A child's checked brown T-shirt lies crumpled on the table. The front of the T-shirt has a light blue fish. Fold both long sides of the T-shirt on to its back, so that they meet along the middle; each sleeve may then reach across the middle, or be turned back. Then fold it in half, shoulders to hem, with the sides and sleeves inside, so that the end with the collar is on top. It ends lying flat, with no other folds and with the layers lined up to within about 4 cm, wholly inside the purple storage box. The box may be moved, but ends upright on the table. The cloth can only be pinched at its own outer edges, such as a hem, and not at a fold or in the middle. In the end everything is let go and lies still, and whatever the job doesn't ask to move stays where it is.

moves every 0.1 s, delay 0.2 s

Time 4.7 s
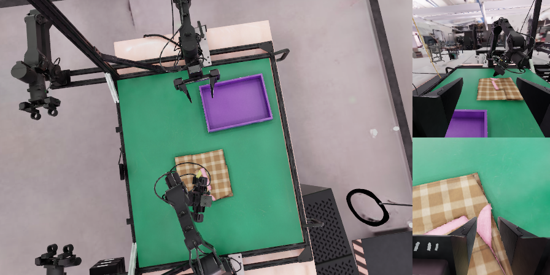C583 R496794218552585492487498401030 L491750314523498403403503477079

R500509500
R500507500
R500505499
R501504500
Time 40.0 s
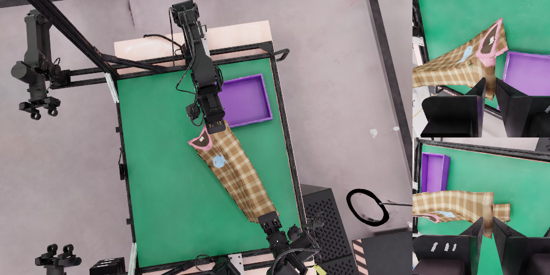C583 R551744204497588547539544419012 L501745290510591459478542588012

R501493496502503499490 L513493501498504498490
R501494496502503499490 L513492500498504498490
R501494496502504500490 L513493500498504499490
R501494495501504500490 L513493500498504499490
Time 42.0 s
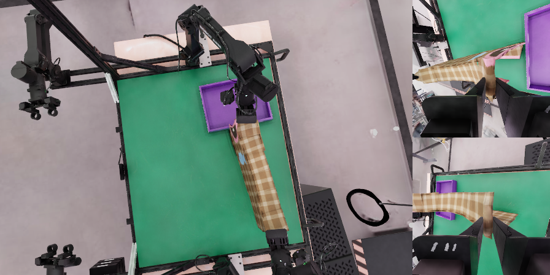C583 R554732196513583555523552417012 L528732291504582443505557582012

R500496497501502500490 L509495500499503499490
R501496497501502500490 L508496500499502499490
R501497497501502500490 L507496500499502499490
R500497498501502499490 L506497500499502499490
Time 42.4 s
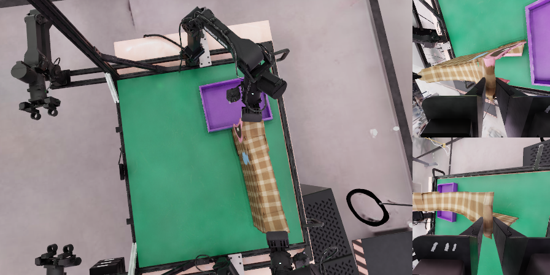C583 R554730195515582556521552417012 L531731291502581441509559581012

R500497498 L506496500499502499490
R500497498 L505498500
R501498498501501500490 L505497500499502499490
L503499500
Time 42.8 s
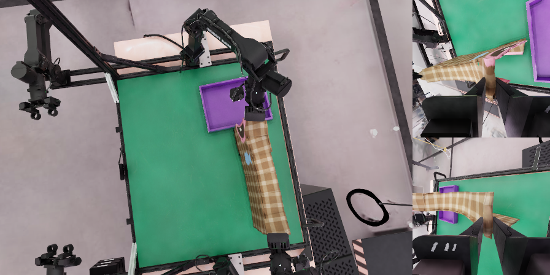C583 R554729194517581556519553417012 L534729291501580440512560579012

R500499499500501500490 L503498500
L504497500499501500490
R500498499501501499490 L504498500
R500498499 L505498500499502499490
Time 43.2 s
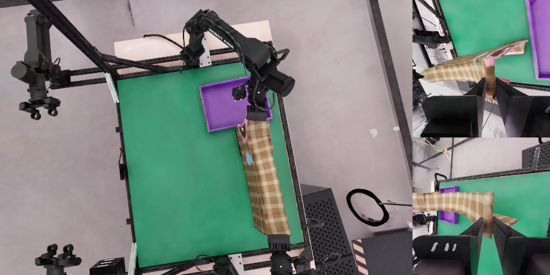C583 R554728194518581556518554418012 L536729291500579439513560579012

R500498499501502500490 L504498500
R500498499 L504497500
R500498498 L504498500499502500490
R501499498500501500490 L504498500
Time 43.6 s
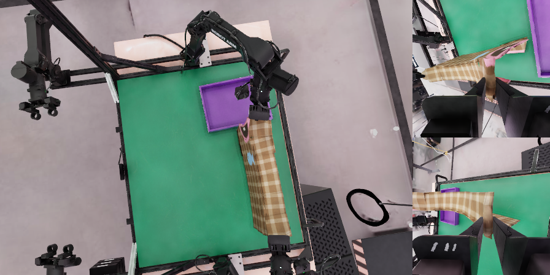C583 R554728193519580557517555418012 L538728291500579438515561578012

R500498498 L504497500
L503498501
hold
hold
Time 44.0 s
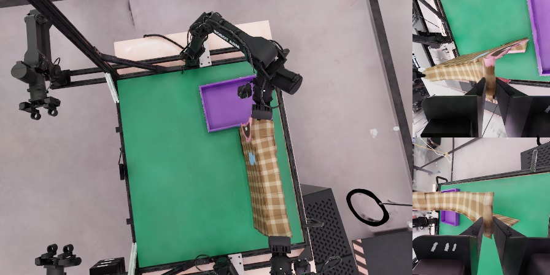C583 R555727193520580557516555418012 L539727291499578438516562577012

hold
hold
hold
hold
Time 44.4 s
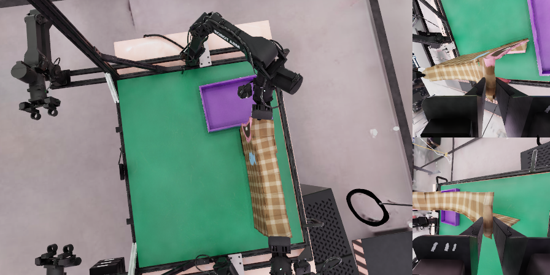C583 R554727193520580557516555418012 L539727291499578438516562577012

hold
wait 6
R495503500 L495502499502500499490
R489505499 L490506498504500499490
R490505499 L490506499504500499490
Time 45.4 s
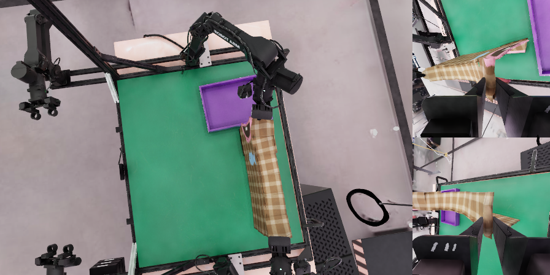C583 R554727193520580557517555418012 L538727291499579438516561577012

R490505498 L490506499503499500490
R488507498 L489506499503499501490
R487507498500501501490 L487507499504499501490
R487507498 L487506499504500501490
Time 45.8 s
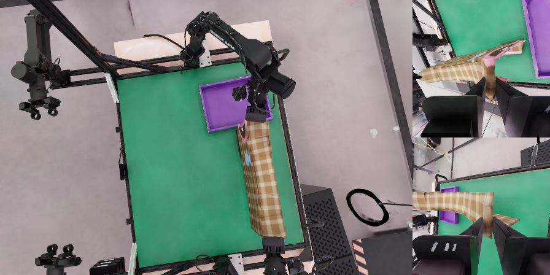C583 R550729192520580557517555418012 L534729290499581442517557580012

R487507498500500502490 L487507499504500501490
R486507498 L487507498504500501490
R488505498 L489507499504499501490
R489506498500501502490 L489507499503499501490
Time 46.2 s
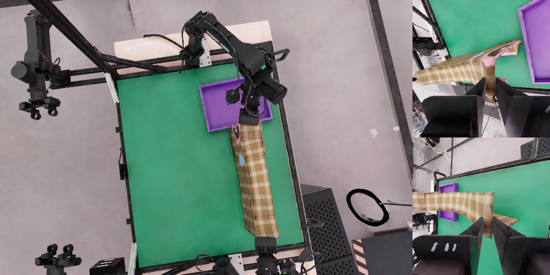C583 R544732191518580557516555418012 L528732290498585447516553584012

R489507498 L488507500502499501490
R487508499499500503490 L487507498502500502490
R487508498 L488507498503500502490
R487507498500500503490 L488508498503500502490
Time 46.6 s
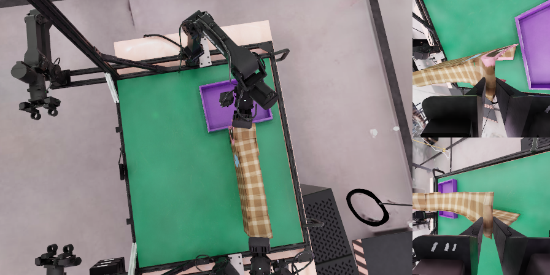C583 R540734191517580557514555418012 L524734289498586450515550585012

R487508498 L487508498503500502490
R487508498499500503490 L487508499502499502490
R488507498 L489506499502499502490
R489507498 L489507499
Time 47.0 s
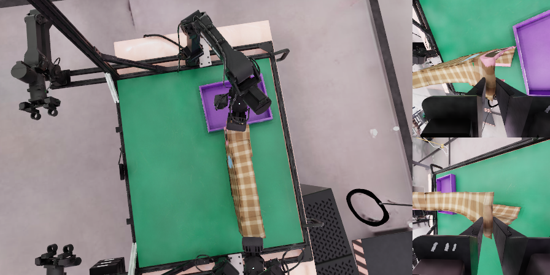C583 R534737190514581557513555418012 L518738289495588453513547587012

R488507498500501502490 L489507499502500501490
R488507498 L487509499503500501490
R487508498 L487507498503500500490
R487508498500500501490 L488508498503500500490
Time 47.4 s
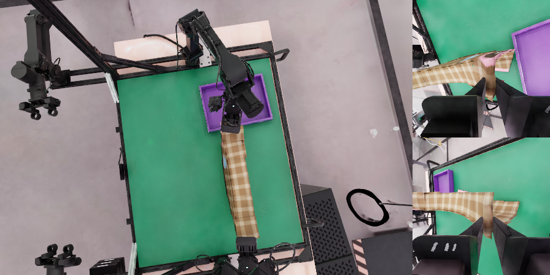C583 R530739189513582556511555417012 L514740288494589455512545588012

R488508498 L488507498503500501490
R488507498500500502490 L487508499
R489506498 L489507499502499501490
R489507498 L489508499503499500490
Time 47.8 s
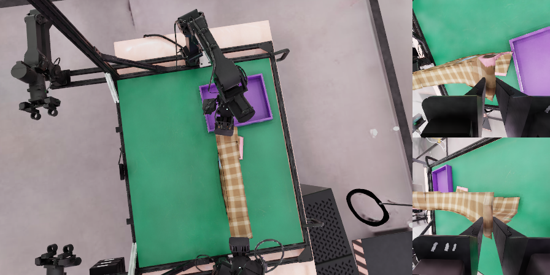C583 R524742188512582556511555417012 L509743288493591459512542590012

R488508498499500500490 L489507498
R488509498 L488509499503500500490
R488508498499501500490 L487508498
R488508498498501501490 L487508499502500500490
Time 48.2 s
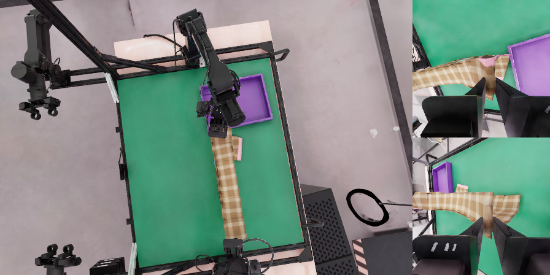C583 R519745187512581557512556418012 L503746287494592462512538592012

R487508498 L487508499503500500490
R488508498 L488508498
R492506499 L492506499
R492506498497500501490 L492507499501500500490
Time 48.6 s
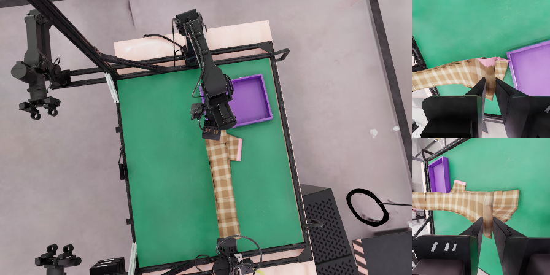C583 R514748187511582556510555417012 L498749287494594465513535593012

R490508498495499501490 L490508499
R489510498495499501490 L488511498
R489511498495500502490 L489510498501500500490
R489510498495500502490 L489510499
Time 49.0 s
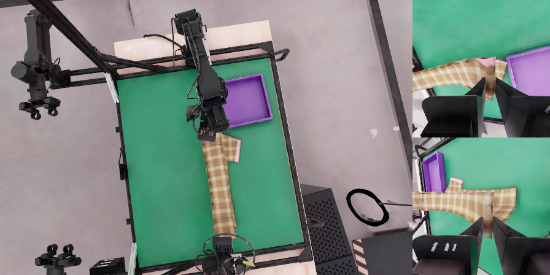C583 R510751186509585552510552415012 L494752286494594466513535593012

R490510498495500502490 L490509499
R489510498495500501490 L490510499
R490511498494500500490 L490510499
R489511498494500501490 L490511499
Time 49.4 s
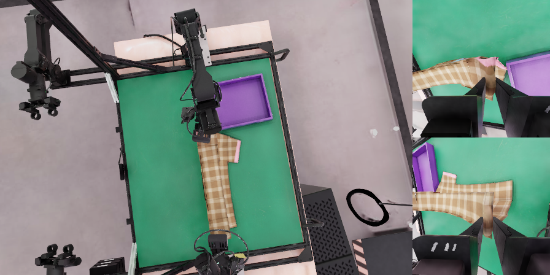C583 R506754186507588547510546412012 L490756286494594467513534593012

R490511498494500501490 L490511499
R489511498494500501490 L490511498
R490510498495500501490 L491509498
R490510498496500499490 L490509499
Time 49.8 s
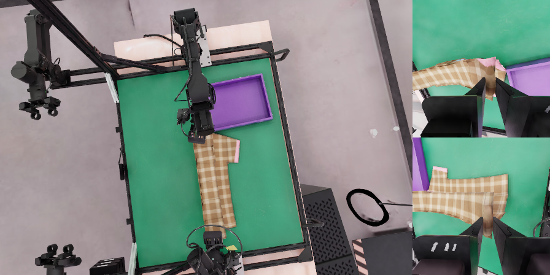C583 R502758185506592539509539408012 L486760286494594467513534593012

R491511498496500498490 L490511499
R490511498496500497490 L490511498
R490511498497501497490 L490511499
R489511497496500497490 L490511499
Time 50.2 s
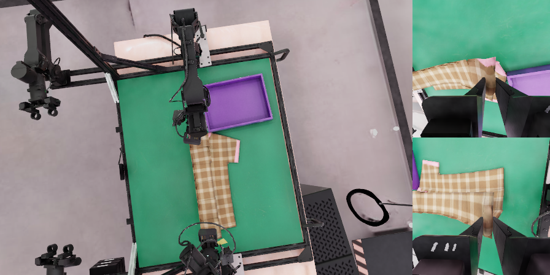C583 R498762184507593535510534407012 L482763285494594467513534593012

R490511498496500497490 L489511499
R490510498497499497490 L490511499
R490510498497500498490 L490511499
R491511498497501498490 L490511498
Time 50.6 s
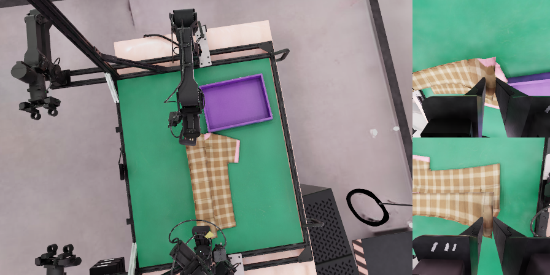C583 R493767184513595528513527405012 L478768285495594467513534593012

R490512498497500498490 L489511498
R489511497497500498490 L490511499
R490511498497500498490 L490511499
R490511498497500498490 L490512499
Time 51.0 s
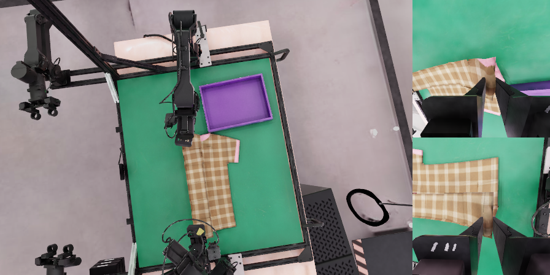C583 R490771183515596526513524404012 L474771284495594467513534593012

R490511498497500497490 L489511498
R493508498497501498490 L492508499
R493508498497501499490 L493508499501500499490
R491509498497500500490 L492510500
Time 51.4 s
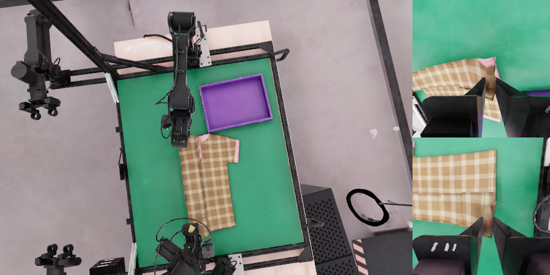C583 R486775182518596522513520403012 L470775284495594467513534593012

R489510498496500499490 L489511499
R489511498496500499490 L489511499
R489510498496500499490 L490511499
R489510498496500500490 L490511499
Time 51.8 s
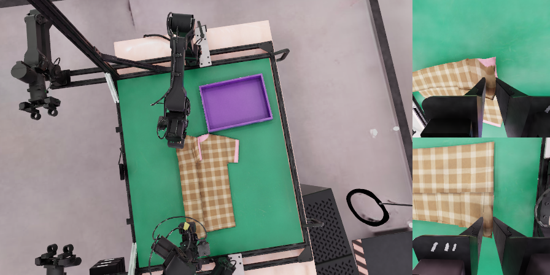C583 R482779182519597517513514402012 L466779283496594468514533593012

R490511497496500499490 L490512499501500500490
R493507499 L493508499
R493507499497500500490 L493508499502500500490
R491509499496500500490 L492510499
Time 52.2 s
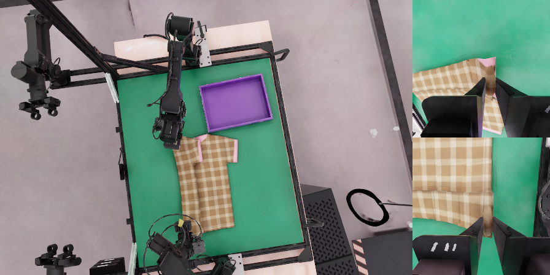C583 R478782181520597513514510401012 L462783283496595468514532594012

R489510497495500499490 L489511499
R489510498495500499490 L489511499501499500490
R489510498495500499490 L490511499502499500490
R489510498495500499490 L490511498
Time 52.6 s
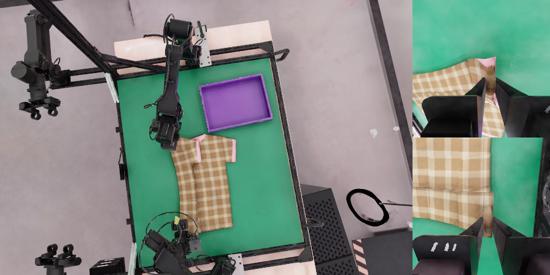C583 R474786180521598506514504401012 L458787283496595470513531594012

R490509498495501500490 L490509498501500499490
R492509498495501500490 L491508498
R492509499496500500490 L493508499501500500490
R493508499497499499490 L493509499
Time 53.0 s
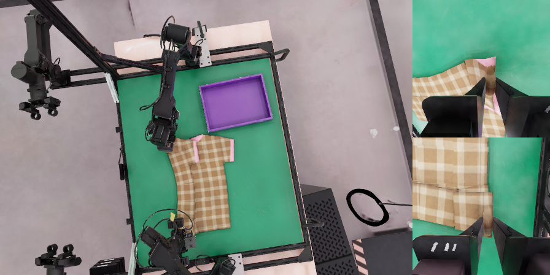C583 R471789180521598500513497401012 L455790282497596471513529595012

R493507498497500499490 L494508499
R494507498 L494507499501500500490
R495506499498500500490 L495507500
R495505499 L495506499
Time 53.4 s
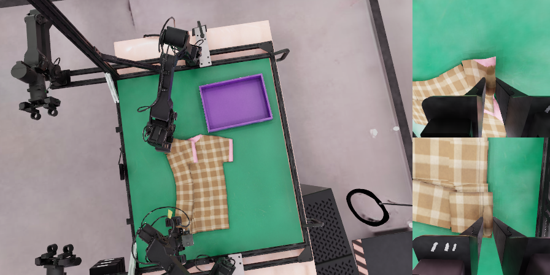C583 R468793179522597496513492401012 L452794282497596473513528595012

R497504500498500500490 L497504499
R500504500 L500504500
R502504500 L502504501
R503505500 L504505501
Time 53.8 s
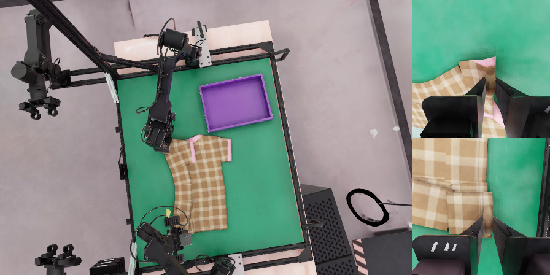C583 R467795179522597494513491401012 L450796282497596473513527595012

R503505500 L503505501
R503504500 L503506501
R503504500 L503505501
R503505500 L503505501
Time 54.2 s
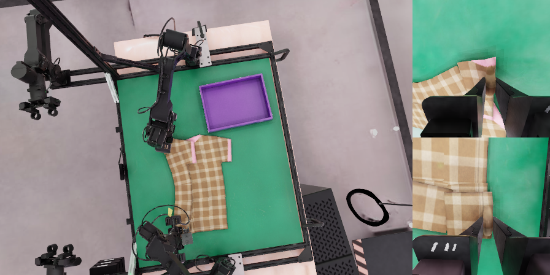C583 R468796179522597493513491401012 L452797282497596473513527595012

R502503501 L502503501
R503502500 L503503501
R504503500 L503504501
R505503500 L504504501
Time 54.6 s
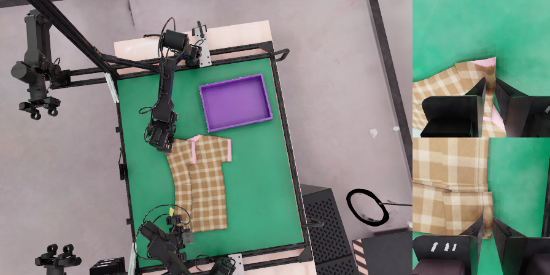C583 R468798179522597493513490401012 L453798282497596473513527595012

R504503500 L504504502
R502502500 L503502501
hold
hold
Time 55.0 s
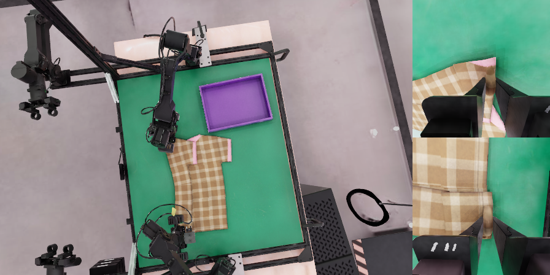C583 R470799179522597493513490401012 L454799282497596473513527595012

hold
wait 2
R501501500500500499521 L500501501501500499521
R500500500500500500521 L500500500501500499521
R500500500500500500518 L500499500500500500517
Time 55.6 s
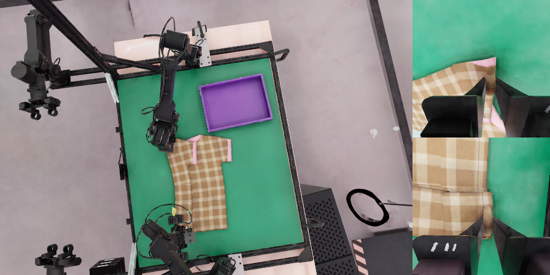C583 R470799180522597493513490401014 L454800283497596473513527595015

hold
hold
hold
hold
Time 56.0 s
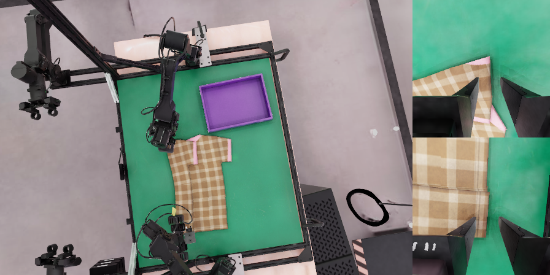C583 R470799180522597493513490401032 L454800283497596474513527596032

R501497502500498500500 L499493500499498501500
R502494504500497500500 L499488501499495501500
R502493505500497500500 L498486503498492501500
R502494504500497500500 L498486503498491502500
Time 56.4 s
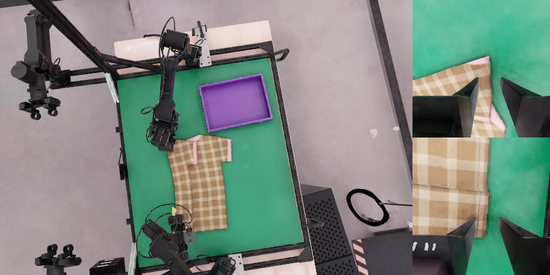C583 R470798180522597493514490402032 L454798283497596473511527596032

R502495504 L499486503498491502500
R501495504500497500500 L499486503498491501500
R502492506500496500500 L500489503497489501500
R504490508500494500500 L499492502496487502500
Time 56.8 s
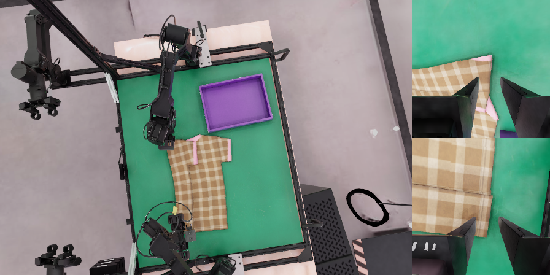C583 R471796182522597494518490402032 L453792284499595470499530595032

R505489510500494500500 L499495502497487503500
R505490511500493499500 L499497501497487503500
R505491511500492499500 L499498501496486503500
R505493510500493500500 L500500501496487502500
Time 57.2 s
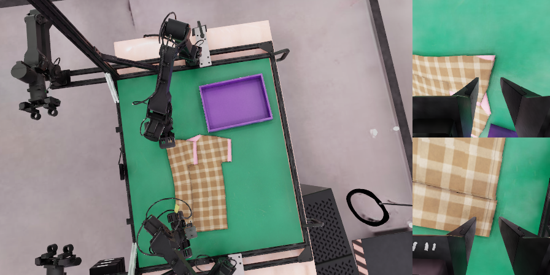C583 R473792185523597495526489404032 L453789284502594465481534592032

R506495510499493500500 L499499500496487502500
R507496512499492500500 L499499501497486503500
R506497511500493499500 L499499501497487503500
R507498511500494499500 L499499501497487502500
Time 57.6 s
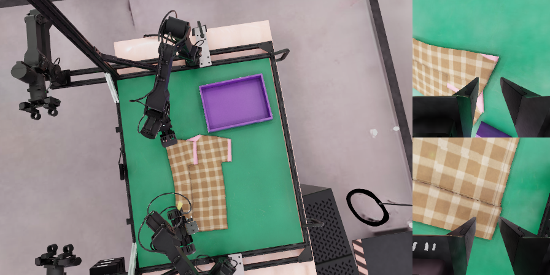C583 R475789190524597497536488408032 L452788284507592461463539585032

R507499511500493499500 L499498501496486502500
R507499510500493500500 L499499501496487502500
R506500511500493500500 L499500501497487503500
R507500512500493500500 L499499501497486503500
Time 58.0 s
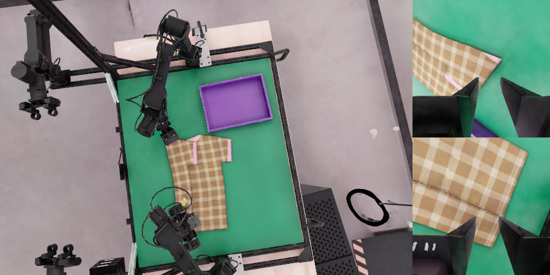C583 R478789194525597499545487412032 L452788284512590458447542574032

R507500511500493499500 L499499501497487502500
R507500511500493499500 L499499501496488502500
R507500512499492500500 L499499501496486503500
R506500510499493500500 L499500501497487503500
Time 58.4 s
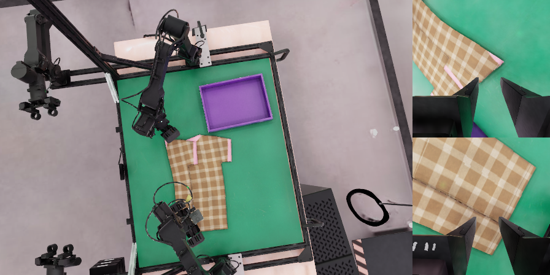C583 R481789198526597500553486416032 L452787284518588457435543562032

R507501510500493499500 L500499500497487502500
R507500512500493500500 L499499501496487502500
R507500511500493500500 L499498501496488502500
R506500511500493500500 L499498501497487502500
